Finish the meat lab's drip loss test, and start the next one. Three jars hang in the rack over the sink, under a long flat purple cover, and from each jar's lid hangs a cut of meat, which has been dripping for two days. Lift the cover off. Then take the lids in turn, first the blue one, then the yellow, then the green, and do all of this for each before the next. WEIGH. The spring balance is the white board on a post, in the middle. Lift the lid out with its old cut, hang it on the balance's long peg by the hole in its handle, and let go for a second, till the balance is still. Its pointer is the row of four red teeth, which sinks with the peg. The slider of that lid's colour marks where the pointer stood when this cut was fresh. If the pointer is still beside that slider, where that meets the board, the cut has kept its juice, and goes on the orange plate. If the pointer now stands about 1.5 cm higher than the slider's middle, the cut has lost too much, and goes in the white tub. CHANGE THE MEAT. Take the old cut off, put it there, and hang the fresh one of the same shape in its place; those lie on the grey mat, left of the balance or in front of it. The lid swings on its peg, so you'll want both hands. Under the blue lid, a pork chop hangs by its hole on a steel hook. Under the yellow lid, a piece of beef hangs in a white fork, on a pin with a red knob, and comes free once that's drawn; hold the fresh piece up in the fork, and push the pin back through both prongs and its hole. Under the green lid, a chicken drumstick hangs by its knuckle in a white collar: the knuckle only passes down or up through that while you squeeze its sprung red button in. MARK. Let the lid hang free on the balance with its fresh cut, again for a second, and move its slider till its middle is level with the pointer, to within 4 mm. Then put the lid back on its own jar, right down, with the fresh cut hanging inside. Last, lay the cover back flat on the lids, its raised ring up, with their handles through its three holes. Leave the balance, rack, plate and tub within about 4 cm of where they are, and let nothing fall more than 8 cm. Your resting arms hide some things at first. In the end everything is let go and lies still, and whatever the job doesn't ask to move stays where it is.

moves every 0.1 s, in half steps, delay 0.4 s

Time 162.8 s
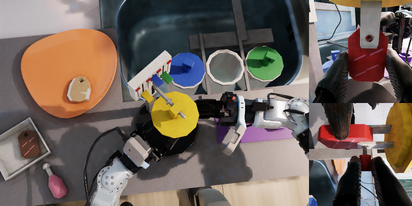C575 R514664292400503507497400506013e584654257 L511671288572486568569499427042e464674213

R498496499
R499496498
hold
R499496498
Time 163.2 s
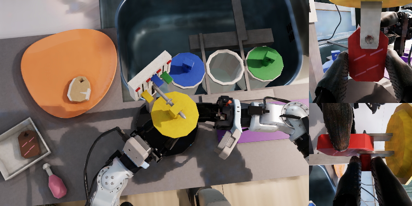C575 R512665291400503508497400506013e584655256 L511671288572486568569499427042e464674213

hold
hold
hold
hold
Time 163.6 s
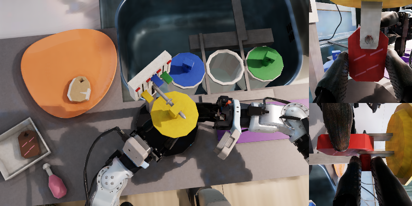C575 R512664291400504508497400506013e584655255 L511671288572486568569499428042e464674213

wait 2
R501498498499498502521
R501498498500498500521
R499500502500500500515
R502500509
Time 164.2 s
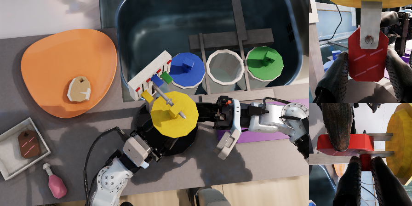C575 R512664291400504508497400507013e584655255 L511671288572486568569499428042e464674213

R502500509
R502500509
R502500509
R525500505
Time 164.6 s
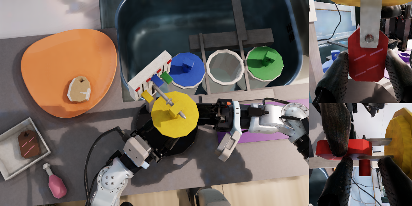C575 R512664289400503506497400507033e585655255 L511671288572486568569499427042e464674213

R549500504
R566498501
R568500501
R546502501 L500498500500500500518
R522504502 L500498500500500500518
R509504505 L500500500500498500513
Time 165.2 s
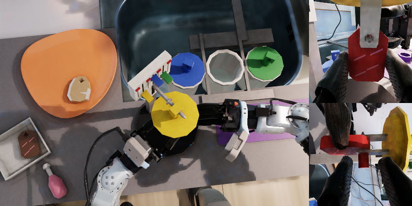C575 R517664289400503506498400507033e586654254 L511671288572486568569499427042e464674213

R507506506
R507506506 L498504499
R507506506 L498506499
R507506506 L498506499
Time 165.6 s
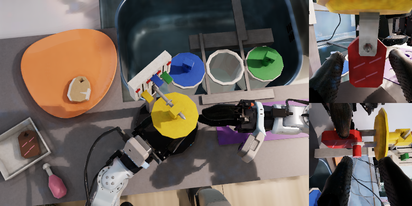C575 R523663289400502506499400507033e589652253 L511671288572485568568499427059e464674213

R508502509489506495517 L477508479
R509496511478506491517 L456510458
R507492512473506494508 L453506455
R506488514466506494500 L457494462505500504500
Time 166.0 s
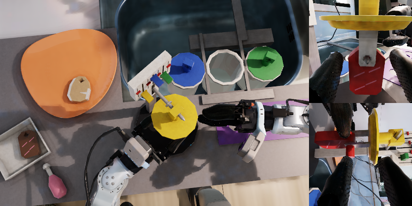C575 R523663289400502506499400507033e589651253 L511670288572485568569499427059e463674212

R508488515461508492500 L460492465510500509500
R511486518457508491500 L468490476516498517500
R510488515455508491500 L479488486518498524500
R510488515453508490500 L487488494520496531500
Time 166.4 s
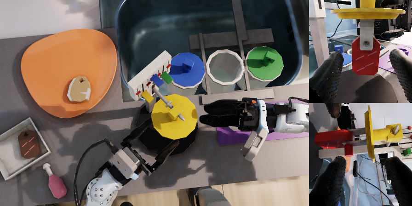C575 R524662289400508506494402521049e590647253 L504672281572487568569501428059e460672206

R510488515453508490500 L489492495519496533500
R509488517452508492500 L488490497522494532500
R509488517453510490500 L488492499521494533500
R510486515453510490500 L488490499521494533500
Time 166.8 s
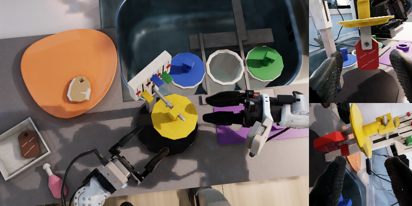C575 R525659291401515506489411545049e590642254 L499669278573488567568517429059e457670202

R510488515453508488500 L488490499519494533500
R509488513453508490500 L488490499521494533500
R509488513455508489500 L487490500521494533500
R507488511455508489500 L487490500521494533500
